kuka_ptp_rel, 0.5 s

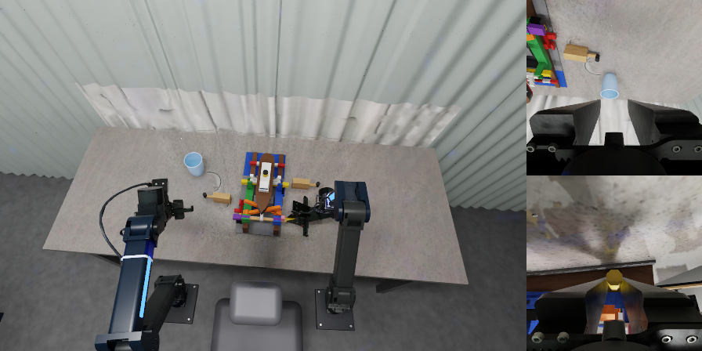R joints 0 135 61 -17 -52 -86, 325 -121 35, -2 79 -61, -99 5 10, 16. L joints 7 52 50 -50 -1 -1, 253 289 312, 57 8 -82, -13 99 1, 35. Camera -82 -27 1173, 47 2 -88, 4 -100 0

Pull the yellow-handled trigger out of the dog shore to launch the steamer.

R: PTP_REL {A1 -2.50, A2 0.43, A3 1.06, A4 -3.75, A5 0.16, A6 -4.03}
R: GRIP(0.0)
L: GRIP(36.4)
